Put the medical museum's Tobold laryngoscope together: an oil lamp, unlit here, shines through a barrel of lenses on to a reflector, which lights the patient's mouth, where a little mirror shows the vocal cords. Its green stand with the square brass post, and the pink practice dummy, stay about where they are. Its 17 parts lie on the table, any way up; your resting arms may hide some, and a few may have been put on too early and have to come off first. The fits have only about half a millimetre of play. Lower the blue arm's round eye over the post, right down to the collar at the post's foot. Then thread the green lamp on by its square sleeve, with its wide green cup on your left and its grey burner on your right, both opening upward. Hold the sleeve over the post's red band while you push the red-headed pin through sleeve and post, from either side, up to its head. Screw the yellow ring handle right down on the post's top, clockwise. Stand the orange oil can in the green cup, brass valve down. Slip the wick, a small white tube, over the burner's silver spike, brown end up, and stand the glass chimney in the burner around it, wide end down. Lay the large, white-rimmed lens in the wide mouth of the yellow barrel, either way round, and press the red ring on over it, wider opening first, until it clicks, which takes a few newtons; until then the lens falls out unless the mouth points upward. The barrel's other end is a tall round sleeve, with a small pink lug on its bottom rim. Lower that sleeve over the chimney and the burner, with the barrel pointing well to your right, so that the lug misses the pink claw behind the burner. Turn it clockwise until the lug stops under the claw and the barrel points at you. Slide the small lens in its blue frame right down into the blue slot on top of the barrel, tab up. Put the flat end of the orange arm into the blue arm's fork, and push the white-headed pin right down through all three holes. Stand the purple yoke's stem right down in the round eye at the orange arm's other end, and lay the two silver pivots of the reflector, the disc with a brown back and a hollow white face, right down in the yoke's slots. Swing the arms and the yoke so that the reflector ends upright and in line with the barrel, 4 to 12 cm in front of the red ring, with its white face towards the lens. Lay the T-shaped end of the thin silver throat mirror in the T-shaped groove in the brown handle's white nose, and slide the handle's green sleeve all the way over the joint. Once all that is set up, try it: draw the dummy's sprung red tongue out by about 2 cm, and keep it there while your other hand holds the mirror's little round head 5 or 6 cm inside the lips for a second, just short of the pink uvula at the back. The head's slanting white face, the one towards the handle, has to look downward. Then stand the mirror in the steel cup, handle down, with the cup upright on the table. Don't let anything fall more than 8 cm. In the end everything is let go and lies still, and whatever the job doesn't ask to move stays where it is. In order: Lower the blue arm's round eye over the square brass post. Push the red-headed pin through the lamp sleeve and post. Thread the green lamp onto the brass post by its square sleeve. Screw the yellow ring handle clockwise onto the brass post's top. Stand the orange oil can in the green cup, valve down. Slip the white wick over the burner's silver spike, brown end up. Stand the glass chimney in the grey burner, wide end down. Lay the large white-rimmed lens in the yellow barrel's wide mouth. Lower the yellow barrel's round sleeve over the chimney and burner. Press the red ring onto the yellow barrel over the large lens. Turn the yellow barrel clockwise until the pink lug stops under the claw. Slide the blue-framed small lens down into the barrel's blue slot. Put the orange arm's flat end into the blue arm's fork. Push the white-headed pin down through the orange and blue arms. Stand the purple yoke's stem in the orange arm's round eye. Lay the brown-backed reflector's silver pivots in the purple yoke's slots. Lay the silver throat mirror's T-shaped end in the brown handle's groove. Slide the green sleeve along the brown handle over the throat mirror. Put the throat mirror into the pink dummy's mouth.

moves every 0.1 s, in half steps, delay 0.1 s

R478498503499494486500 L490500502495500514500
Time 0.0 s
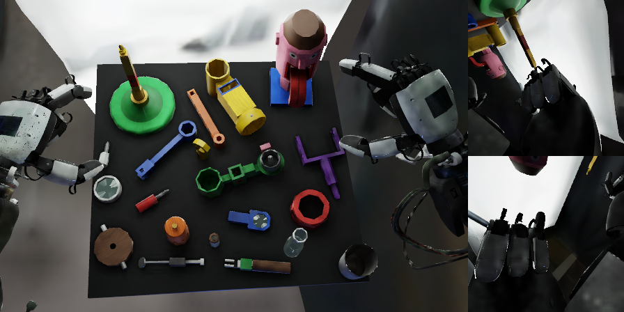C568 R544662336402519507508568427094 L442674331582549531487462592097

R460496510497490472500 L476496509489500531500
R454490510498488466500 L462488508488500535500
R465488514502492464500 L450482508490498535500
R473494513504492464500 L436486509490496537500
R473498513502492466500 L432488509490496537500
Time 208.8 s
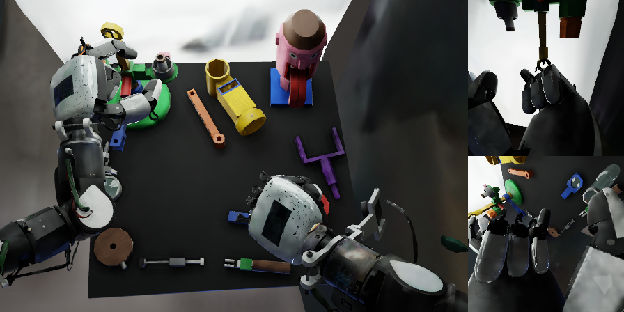C568 R524673294497600497583501444062 L465657348576519562442476578042

R507510488502498496505
R504514492500500498505
R504516496500500498505
R502516496500498498500
R500516496
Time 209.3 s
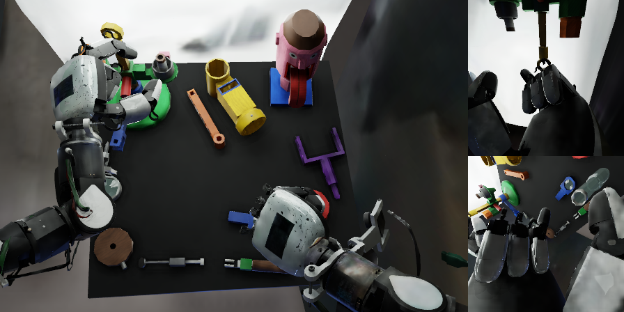C568 R525676291500600498583499445063 L465657348576519562442476578042

R498512496
R498506498
hold
hold
hold
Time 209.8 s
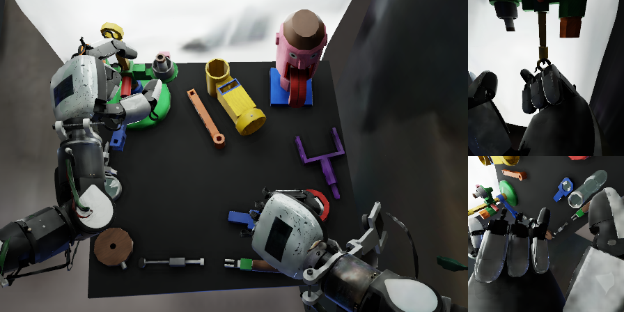C568 R525677291501600499584498446064 L465657348576519562442476578042

hold
hold
hold
R502516502502500500480
R504530504502500498480
R506522506504496494487
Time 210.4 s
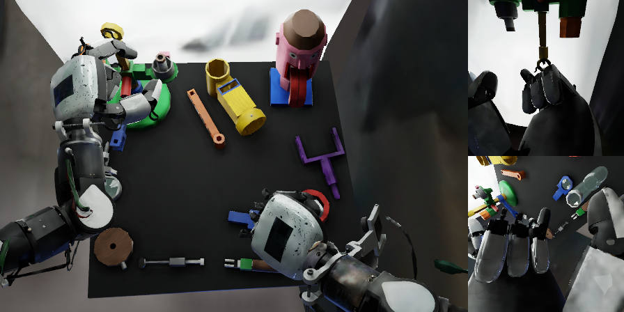C568 R525679290499600498583499445057 L465657348576519562442476578042

R502520504502498496487
R502522504502500498490
R504524504502498496493
R504516504
R502512502
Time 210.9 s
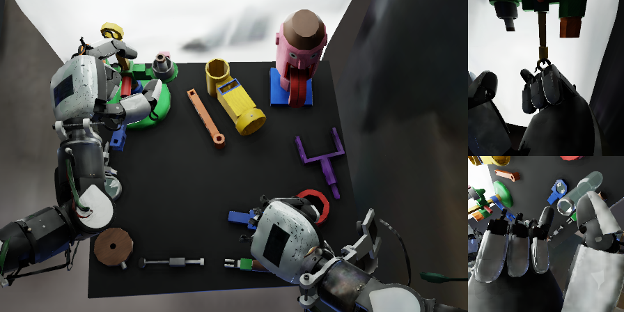C568 R525684290501600498584498446041 L465657348576519562442476578042

R502514502
R502516502
R502516504
R500514504
R500508502502500500461
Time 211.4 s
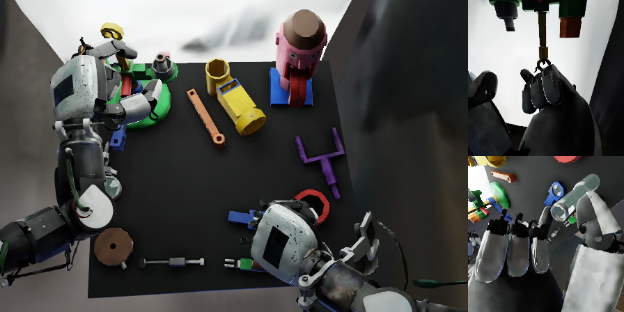C568 R525688290501600498584498446041 L465657348576519562442476578042

R500502502502500500461
R502500504502500500477
R502500502502502500484
R502498502502500498484
R504500502500500498484
